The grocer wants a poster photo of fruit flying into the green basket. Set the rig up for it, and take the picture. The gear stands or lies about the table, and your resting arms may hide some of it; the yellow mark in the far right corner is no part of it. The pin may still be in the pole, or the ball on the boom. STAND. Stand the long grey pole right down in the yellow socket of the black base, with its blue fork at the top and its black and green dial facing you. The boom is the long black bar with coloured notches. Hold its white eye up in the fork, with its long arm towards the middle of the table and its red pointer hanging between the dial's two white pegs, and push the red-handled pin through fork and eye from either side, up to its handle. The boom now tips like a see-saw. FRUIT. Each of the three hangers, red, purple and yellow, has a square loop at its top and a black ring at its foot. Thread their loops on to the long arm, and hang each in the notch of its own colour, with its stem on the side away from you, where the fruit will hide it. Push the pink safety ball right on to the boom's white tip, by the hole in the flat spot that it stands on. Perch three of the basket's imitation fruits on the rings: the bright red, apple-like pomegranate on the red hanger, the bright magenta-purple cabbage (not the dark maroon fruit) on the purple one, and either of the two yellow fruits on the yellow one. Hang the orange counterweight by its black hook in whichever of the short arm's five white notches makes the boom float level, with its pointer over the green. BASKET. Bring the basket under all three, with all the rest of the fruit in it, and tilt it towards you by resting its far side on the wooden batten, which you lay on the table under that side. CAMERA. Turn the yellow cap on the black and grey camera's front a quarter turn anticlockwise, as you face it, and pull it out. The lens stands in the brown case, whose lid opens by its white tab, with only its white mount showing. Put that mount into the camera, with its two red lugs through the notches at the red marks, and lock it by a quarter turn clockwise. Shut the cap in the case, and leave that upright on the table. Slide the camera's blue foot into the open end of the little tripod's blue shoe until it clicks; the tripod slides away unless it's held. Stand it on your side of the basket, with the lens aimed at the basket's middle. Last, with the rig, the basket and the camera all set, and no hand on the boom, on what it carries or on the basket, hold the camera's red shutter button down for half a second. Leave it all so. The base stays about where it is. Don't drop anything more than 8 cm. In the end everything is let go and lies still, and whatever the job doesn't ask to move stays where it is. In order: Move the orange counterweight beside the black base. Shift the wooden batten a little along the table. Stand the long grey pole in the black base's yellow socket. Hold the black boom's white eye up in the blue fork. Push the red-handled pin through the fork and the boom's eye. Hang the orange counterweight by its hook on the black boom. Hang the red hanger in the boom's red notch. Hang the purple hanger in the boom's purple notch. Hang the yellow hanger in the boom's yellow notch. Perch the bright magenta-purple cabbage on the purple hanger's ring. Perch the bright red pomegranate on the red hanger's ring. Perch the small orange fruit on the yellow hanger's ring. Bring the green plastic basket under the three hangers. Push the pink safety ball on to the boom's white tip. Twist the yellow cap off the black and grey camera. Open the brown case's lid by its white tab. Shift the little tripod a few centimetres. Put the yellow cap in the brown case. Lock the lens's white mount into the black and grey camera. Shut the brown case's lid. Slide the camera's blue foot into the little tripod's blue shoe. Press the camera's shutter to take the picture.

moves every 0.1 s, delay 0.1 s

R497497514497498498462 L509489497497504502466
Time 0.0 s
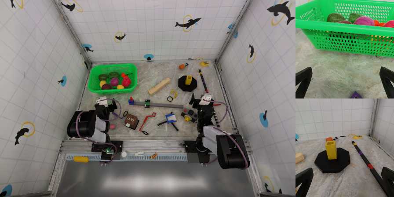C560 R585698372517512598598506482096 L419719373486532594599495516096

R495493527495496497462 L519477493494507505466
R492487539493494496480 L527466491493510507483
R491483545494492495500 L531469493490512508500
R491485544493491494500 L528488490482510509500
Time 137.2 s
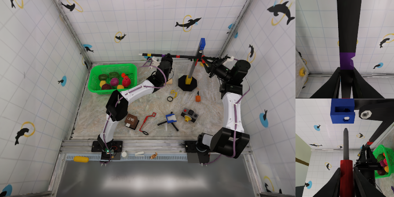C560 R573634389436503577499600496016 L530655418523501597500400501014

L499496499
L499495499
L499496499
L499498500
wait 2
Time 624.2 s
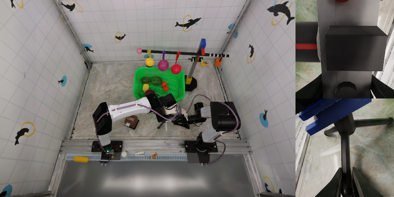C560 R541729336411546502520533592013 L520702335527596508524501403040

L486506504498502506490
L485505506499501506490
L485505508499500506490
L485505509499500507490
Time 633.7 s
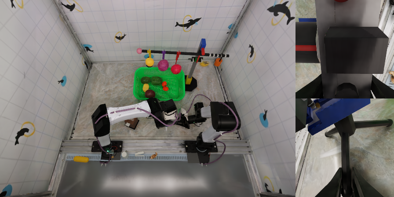C560 R541728336410544503519533592013 L516703326521598502522497402040

R501502499 L506498506503500497490
R501502499 L506498506503500497490
R501502499 L506498506502500497490
R501502499 L506498505502500497490
R500502499 L506498505502500497490
R500502499 L505498504502500498490
R501502499 L505498504
R501502499 L505498503
R500502499 L505498502
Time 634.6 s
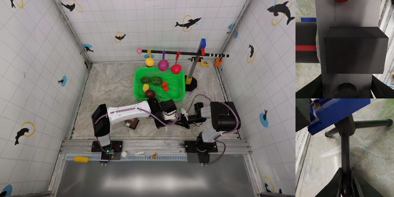C560 R541728336410544503519533593013 L516703326521598503522498402040

R500502499 L505498501
R501503499 L505500501500500499490
R500503499 L505502501500499501490
R500504499 L504502501
R500504499 L502502500
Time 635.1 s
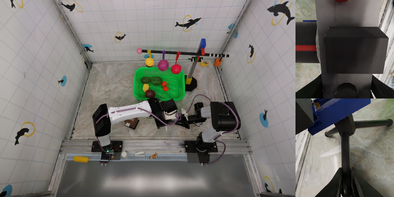C560 R541728336411545503519532593013 L517703327521598504522499403040

R500503499 L499502499
R500503499 L498502499
R500503499 L498502501
R500503499 L498503502
R500503499 L498503502
R500503499 L498503501
R500502499 L498503502
R500502499 L497503503
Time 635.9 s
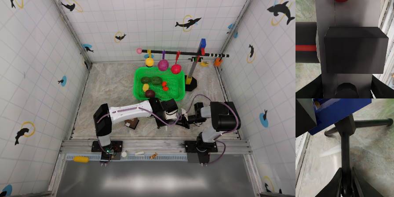C560 R541729336411545503519532593013 L518704327521598504522499403040

R500502499 L497503503
L496503504
L496503506
L496503507
L495503508
R500501498 L495503508
R500501498 L495503507
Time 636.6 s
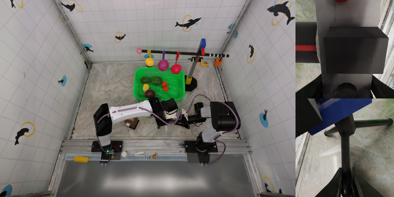C560 R541729336411545503519532593013 L518704328521598504523499403040

R500501498 L495503507
L495503508
L495503508
L495503508
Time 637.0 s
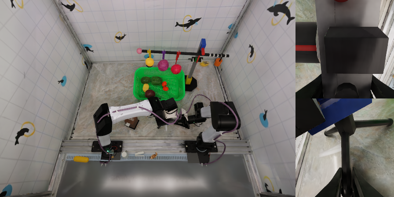C560 R541729336411545503519532593013 L518704329521598504523499403040

L495503507
L495503506
L495503505
L495503505
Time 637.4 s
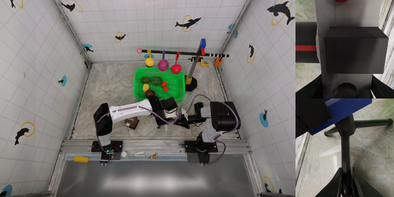C560 R541729336411545503519532593013 L518704329521598504523499403040

L496504504
L496503504
L496503503
L496503503
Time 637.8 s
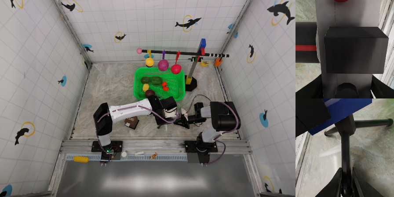C560 R541729336411545503519532593013 L518704330522598503522498402040

L497503503
L497503502
L497503502
L497503502
L497503502
L497503502
L497503502
L497503502
L497503502
L496503504
L496503506
L495503507
L495503509
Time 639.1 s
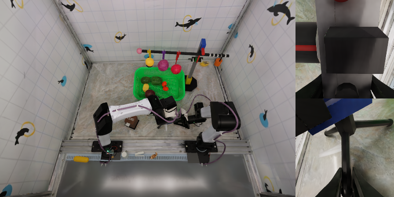C560 R541729336411545503519532593013 L518704330522598502521497402040

L494503511
L494503513502499502490
L494503515503499502490
R500501499 L494502514503499502490
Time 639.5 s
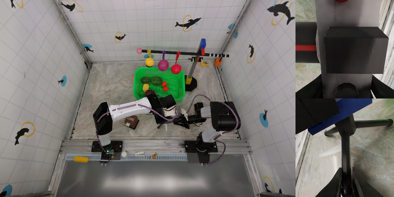C560 R541729336411545503519532593013 L517704333522597502523497403040

L496502509502500502490
R501501499 L497502506502501502490
L497501506
L497501507
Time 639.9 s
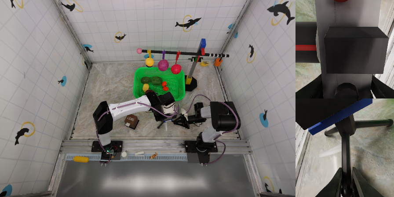C560 R541729336411545503519532593013 L516704336522597503523498403040

L497501507
L497501507
L497501506
L497501507
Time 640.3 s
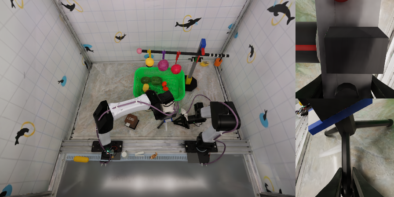C560 R541729336411544503519532593013 L515704338522597504523499403040

L496501507
L496501508
L496501507
R501501499 L497501507
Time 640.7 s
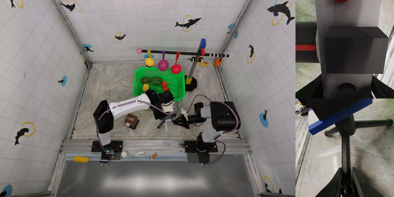C560 R541729336410544503519532593013 L515704338522597502521497402040

L497501507
L497501507
L496501507
L496501507
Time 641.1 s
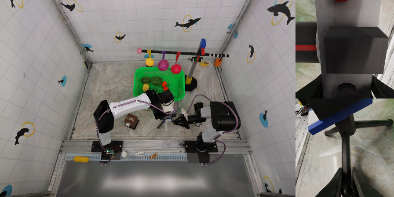C560 R541729336410544503519532593013 L515704338522598502521497402040

L497501507
R501501499 L497501507
L497501507
L497501507
R501501499 L497501507
R501501499 L497501507
L497501507
R501501499 L498500504502499502490
L498499502503499502490
L499499500503499502490
L499499499503499501490
R501501499 L500499498503499501490
R501501499 L500499497503499501490
L500499497503499502490
L500499497503499501490
L500499498503499501490
L500499497503499501490
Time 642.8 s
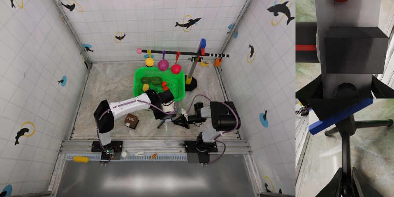C560 R541729336410544503519532593013 L515704338522598502521497402040

R501501499 L500499497503499501490
L500499497503499501490
L500499498503499501490
L500499497
R501501499 L500499497
L500499498
L500499498
L500499498
L500499497
R501501499 L500499498502499501529
L500499497502499501529
L500499497502499501526
L503496491
L504495489497502497500
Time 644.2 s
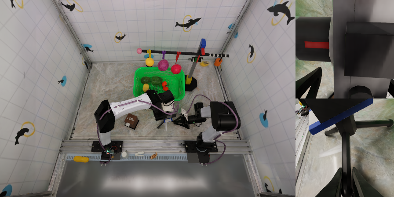C560 R541729336410544503519531593013 L514705341518598508524503403068

L504495489497502497500
L504495490497502497500
L503495491498502497500
L503495492498502498500
